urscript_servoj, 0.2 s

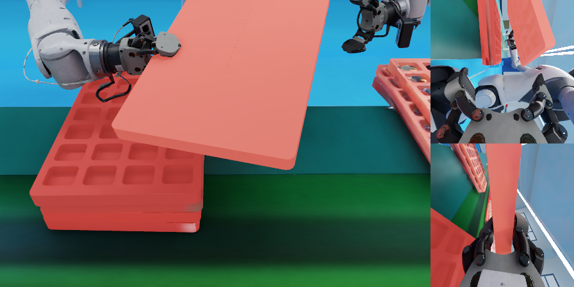R joints -56 -45 46 -84 -120 2 -63, 398 -67 271, 6 99 11, 21 -12 97, 31. L joints 148 -46 -120 -95 -59 -43 -78, 157 356 224, 51 -85 -10, 0 -12 99, 119. Camera 1075 10 602, -76 0 -64, 0 100 0
servoj([-0.9745, -0.7868, 0.7973, -1.4661, -2.0879, 0.0368, -1.0920]) # right
rq_move(188) # right
servoj([2.5862, -0.8030, -2.0982, -1.6605, -1.0221, -0.7421, -1.3679]) # left
rq_move(3) # left

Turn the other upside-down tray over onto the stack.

servoj([-0.9933, -0.7553, 0.8381, -1.4637, -1.9404, -0.0681, -1.1203]) # right
rq_move(255) # right
servoj([2.5945, -0.8020, -2.1070, -1.6488, -1.0242, -0.7504, -1.3815]) # left
rq_move(1) # left
